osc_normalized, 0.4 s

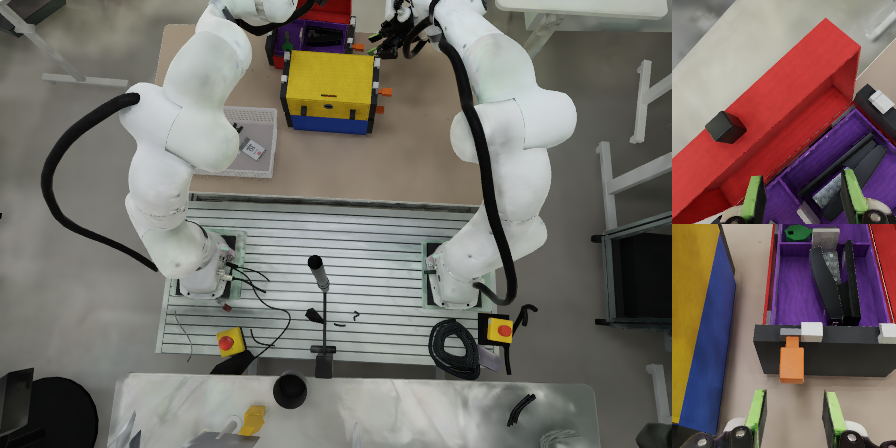R 624 -103 120, 6 77 -64, 100 -9 -1, 40. L 713 72 220, 45 -26 -86, -67 -73 -13, 53. Camera -173 -29 1164, 22 1 -98, 4 -100 0

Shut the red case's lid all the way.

[0.000, 0.000, 0.000, 0.000, 0.000, 0.000, 0.05, 0.050, 0.029, 0.153, -0.156, -0.129, 0.397, -0.13]
